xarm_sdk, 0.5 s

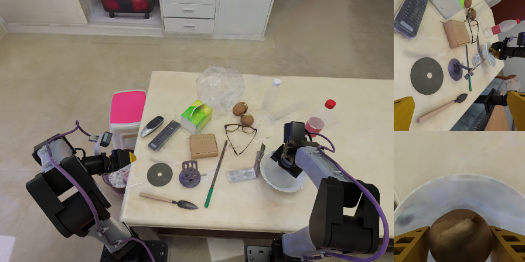R 317 -294 58, 31 -25 -92, -68 -73 -3, 56. L 249 273 156, 42 -78 -45, -19 -57 80, 92. Camera -88 39 827, 57 1 -82, 4 -100 1
right.set_servo_cartesian([316.7, -294.2, 58.4, -178.3, -23.4, -43.8])
right.set_gripper_position(508)
left.set_servo_cartesian([248.7, 272.8, 156.3, 119.6, -23.0, 15.9])
left.set_gripper_position(840)

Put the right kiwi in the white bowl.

right.set_servo_cartesian([312.1, -298.5, 31.3, -180.3, -22.6, -42.8])
right.set_gripper_position(466)
left.set_servo_cartesian([248.6, 272.9, 156.2, 119.6, -23.0, 15.8])
left.set_gripper_position(847)
